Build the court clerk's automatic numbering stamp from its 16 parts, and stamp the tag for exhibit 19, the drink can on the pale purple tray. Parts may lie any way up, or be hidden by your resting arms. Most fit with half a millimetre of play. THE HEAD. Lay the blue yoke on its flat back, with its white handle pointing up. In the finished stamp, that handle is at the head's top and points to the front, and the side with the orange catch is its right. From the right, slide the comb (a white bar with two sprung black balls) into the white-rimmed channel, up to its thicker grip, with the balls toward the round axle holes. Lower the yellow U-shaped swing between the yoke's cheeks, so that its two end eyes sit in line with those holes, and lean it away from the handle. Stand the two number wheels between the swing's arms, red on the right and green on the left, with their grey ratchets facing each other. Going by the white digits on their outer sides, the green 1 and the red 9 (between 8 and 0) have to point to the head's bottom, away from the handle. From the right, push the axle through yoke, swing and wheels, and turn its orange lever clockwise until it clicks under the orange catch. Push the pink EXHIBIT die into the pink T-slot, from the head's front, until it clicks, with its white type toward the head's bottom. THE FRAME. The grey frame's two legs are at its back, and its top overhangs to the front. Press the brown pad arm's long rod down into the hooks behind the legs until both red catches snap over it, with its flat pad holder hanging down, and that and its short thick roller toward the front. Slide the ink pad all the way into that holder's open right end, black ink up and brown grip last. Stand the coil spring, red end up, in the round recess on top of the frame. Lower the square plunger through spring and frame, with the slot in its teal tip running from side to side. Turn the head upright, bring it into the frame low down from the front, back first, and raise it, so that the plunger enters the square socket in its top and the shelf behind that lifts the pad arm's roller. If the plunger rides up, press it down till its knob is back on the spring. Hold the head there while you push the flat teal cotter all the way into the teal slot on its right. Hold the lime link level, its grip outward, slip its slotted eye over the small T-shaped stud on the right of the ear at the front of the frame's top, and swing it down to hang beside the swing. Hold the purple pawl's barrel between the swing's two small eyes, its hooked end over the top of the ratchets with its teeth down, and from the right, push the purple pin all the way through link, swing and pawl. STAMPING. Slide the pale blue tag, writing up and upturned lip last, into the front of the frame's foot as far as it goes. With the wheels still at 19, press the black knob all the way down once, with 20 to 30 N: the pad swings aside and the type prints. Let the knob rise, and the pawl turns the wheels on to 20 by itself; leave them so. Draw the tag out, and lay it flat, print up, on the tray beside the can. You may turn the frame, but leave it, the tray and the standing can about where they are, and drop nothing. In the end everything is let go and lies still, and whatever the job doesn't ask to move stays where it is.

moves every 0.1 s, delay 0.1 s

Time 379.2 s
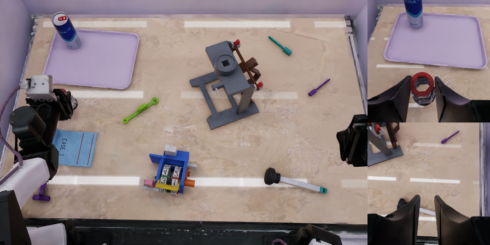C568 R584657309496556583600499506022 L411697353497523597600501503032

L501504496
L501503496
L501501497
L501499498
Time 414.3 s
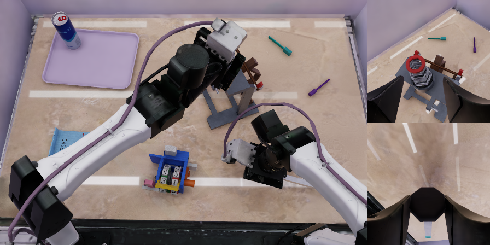C568 R556717299489599501523501597046 L524653355558524578578511439057

R500489503
R500489503
R500490504
R500493503
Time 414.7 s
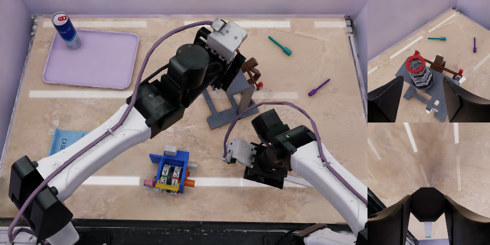C568 R556715299489599502523501597046 L524653355558524578578511439057

R501496501
hold
hold
hold
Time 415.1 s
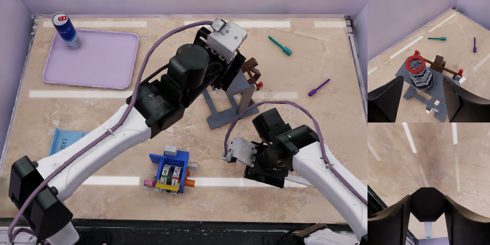C568 R556714299489599502523501597046 L524653355558524578578511439057

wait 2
R497491505503503503490 L499495500499501496500
R494481508504506507490 L498491501499502491500
R491473511505508511490 L497487501498502486500
R489469511505510513490 L496482501497503482500
R488467512505511514490 L494482499497503481500
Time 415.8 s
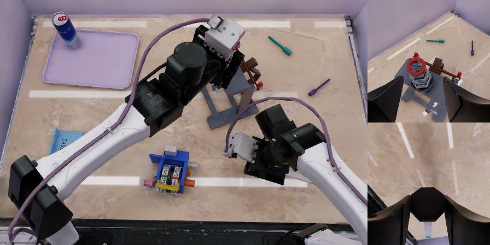C568 R554707303482598510527495596046 L524651357559521578579504439057

R487465514506510515490 L493481495497504480500
R486464516507510515490 L493478492497504479500
R486465519508509515490 L492475492497505476500
R486467520509508514490 L490473492497505474500
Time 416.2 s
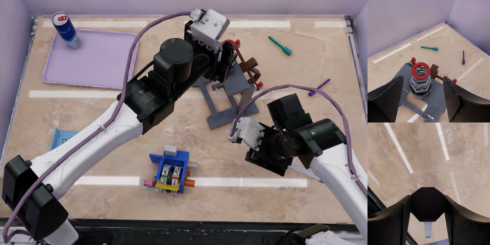C568 R551696308472594521536490593046 L522648358563514577578489438057

R486468521509508514490 L489480493497505472500
R485468523510508515490 L489486492496506471500
R485462526511508516490 L492503493496507473500
R485457528513509517490 L494516494496507475500
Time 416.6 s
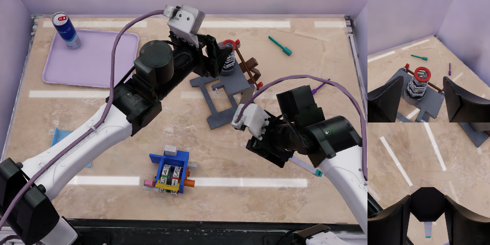C568 R549687312465589530543487590046 L518647358565503576572469438057

R485455529513509517490 L496523494497507478500
R484454529514509517490 L496523493499508478500
R484452529514510517490 L496522493501508478500
R485453528514509517490 L495525494501508479500
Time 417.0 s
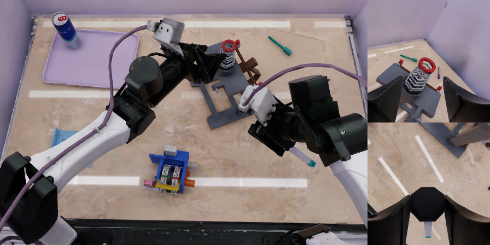C568 R546675318458580542551483584046 L515654358568492573563454437057

R483452530514509518490 L494533496500507480500
R480452531513509518490 L493535496499506480500
R480456531512508517490 L492530495500505482500
R482454533513509517490 L494518494500504487500
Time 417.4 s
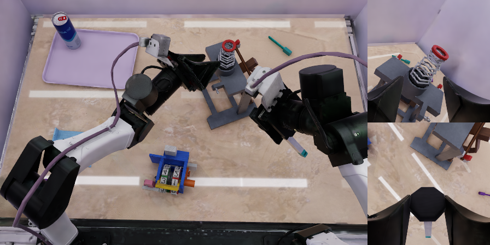C568 R543662323453570554561481577046 L513667359568483572552443437057

R485455535514510516490 L496504492502503491500
R486456535514511515490 L498495491502503494500
R485452536515511515490 L498499492501503496500
R484449536516511516490 L499506493499503499500
